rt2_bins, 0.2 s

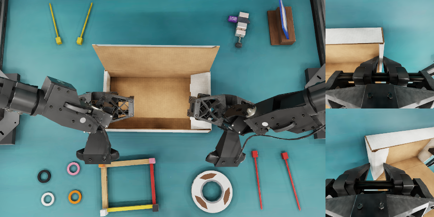R -1 -105 43, 35 32 -88, 0 94 34, 38. L 12 147 39, 38 5 -92, 1 100 6, 8. Camera -166 4 766, 21 0 -98, -2 -100 0

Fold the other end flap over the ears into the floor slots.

0 128 130 124 99 129 128 104 128 128 128 128 128 128 255
